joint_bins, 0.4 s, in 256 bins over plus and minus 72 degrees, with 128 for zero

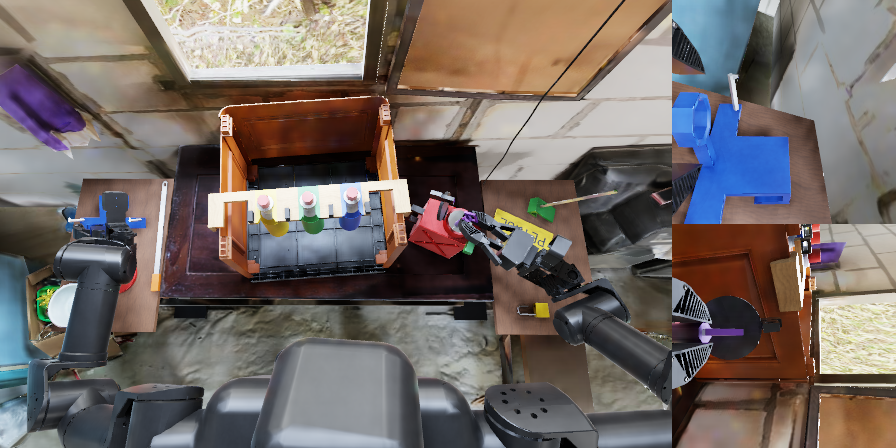R joints -34 -85 85 -97 -71 -49 33, 398 -297 224, 59 80 -9, 80 -60 -4, 16. L joints 0 52 3 -96 42 65 38, 418 655 85, 39 70 -60, 23 -71 -67, 73. Camera 150 -1 1049, 28 1 -96, 0 -100 -1

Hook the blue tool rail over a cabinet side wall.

117 141 118 152 126 143 177 0 128 128 128 128 128 128 128 5
